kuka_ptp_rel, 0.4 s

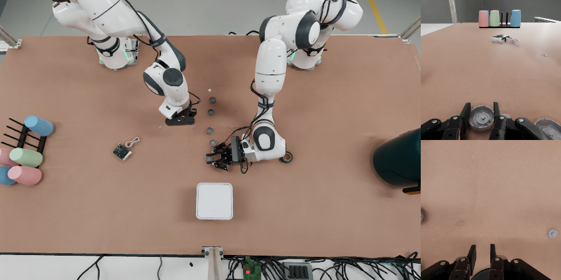R joints 31 23 14 -123 -10 145 49, 393 -122 63, -1 -3 -100, 8 -100 3, 23. L joints -57 65 34 -91 -129 105 137, 580 3 14, 5 -94 -34, -100 -6 0, 35. Camera 855 22 1061, -33 -1 -94, -1 100 -1

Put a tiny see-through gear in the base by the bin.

R: PTP_REL {A1 1.15, A2 -7.33, A3 2.58, A4 -14.19, A5 1.77, A6 7.15, A7 3.12}
R: GRIP(23.6)
L: PTP_REL {A1 -0.03, A2 -0.07, A3 0.00, A4 -0.12, A5 0.00, A6 0.00, A7 0.07}
L: GRIP(0.0)
